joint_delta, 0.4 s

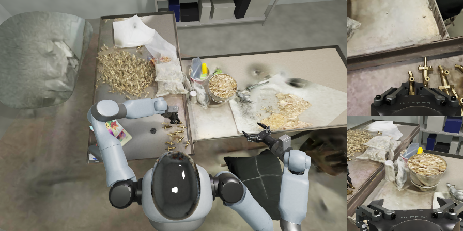R joints -128 50 109 123 50 -34 -51, 305 -441 260, 75 33 -58, 41 -91 1, 103. L joints 138 72 -76 -89 -70 17 28, 440 -50 15, -6 -41 -91, -99 15 0, 12. Camera 17 -1 1219, 37 -1 -93, -5 -100 -1

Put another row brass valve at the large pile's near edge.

L459471495471484517511488
